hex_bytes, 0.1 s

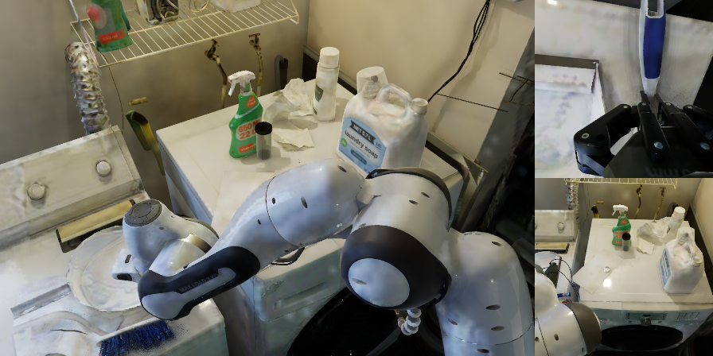R -220 906 509, 0 100 0, 65 0 -76, 11. Camera 925, 0 69 73, 100 0 0

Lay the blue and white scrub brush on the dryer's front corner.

8138107F37FA8077FCF46
